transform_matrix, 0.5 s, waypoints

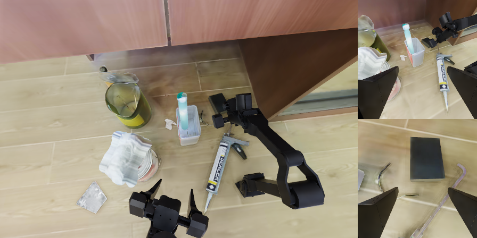R 327 -333 64, 50 -9 -86, -17 -98 0, 85. L 153 36 337, 57 -58 -58, -71 -70 0, 85. Camera 164 14 828, 31 -16 -94, -47 -88 -1
right matrix: 0.848 -0.175 0.500 0.327 -0.148 -0.985 -0.092 -0.333 0.509 0.004 -0.861 0.064; gripper: 0.085
left matrix: 0.410 -0.711 0.571 0.153 -0.410 -0.703 -0.581 0.036 0.814 0.004 -0.580 0.337; gripper: 0.085

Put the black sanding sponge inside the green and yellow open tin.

right matrix: 0.849 -0.174 0.500 0.338 -0.147 -0.985 -0.093 -0.346 0.508 0.005 -0.861 0.056
left matrix: 0.411 -0.711 0.570 0.153 -0.411 -0.703 -0.581 0.036 0.814 0.004 -0.581 0.337; gripper: 0.086
